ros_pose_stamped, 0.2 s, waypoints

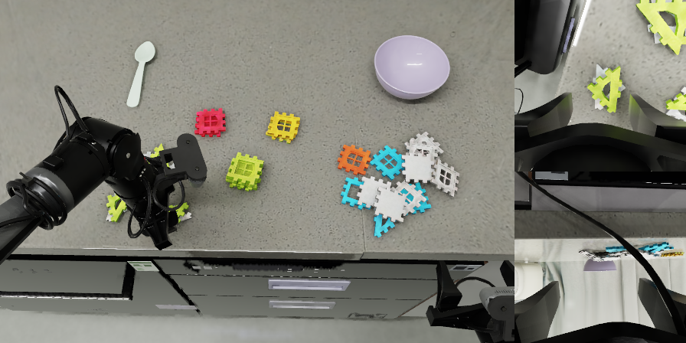R 169 -296 66, 92 10 -38, -9 100 3, 85. L 265 171 50, 0 -14 -99, 92 38 -6, 57. Camera 4 -5 715, 45 4 -89, 2 -100 -3
right_pose: {position: {x: 0.1694, y: -0.2957, z: 0.0660}, orientation: {x: -0.030, y: 0.830, z: 0.038, w: 0.556}}
right_gripper: {position: 0.0852}
left_pose: {position: {x: 0.2648, y: 0.1708, z: 0.0498}, orientation: {x: 0.552, y: 0.831, z: -0.059, w: 0.038}}
left_gripper: {position: 0.0571}

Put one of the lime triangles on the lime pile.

right_pose: {position: {x: 0.1695, y: -0.2958, z: 0.0660}, orientation: {x: -0.030, y: 0.830, z: 0.038, w: 0.556}}
left_pose: {position: {x: 0.2649, y: 0.1706, z: 0.0411}, orientation: {x: 0.556, y: 0.828, z: -0.058, w: 0.036}}
left_gripper: {position: 0.0532}
